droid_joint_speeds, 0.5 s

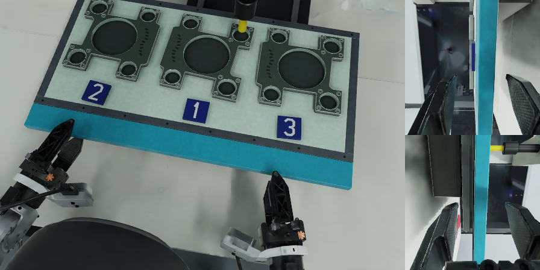R joints 23 -22 7 -41 -72 -3 3, 254 -126 114, 96 28 -2, 1 2 100, 46. L joints 25 59 -5 -30 42 7 20, 268 202 116, 96 -27 -1, -1 0 -100, 46. Camera 70 -55 682, 39 9 -92, 21 -98 0

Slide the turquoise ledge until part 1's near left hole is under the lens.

[0.33, -0.30, -0.38, 0.12, 0.38, -0.22, -0.41, 0.46, -0.07, 0.02, -0.01, 0.06, -0.04, -0.04, 0.00, 0.61]
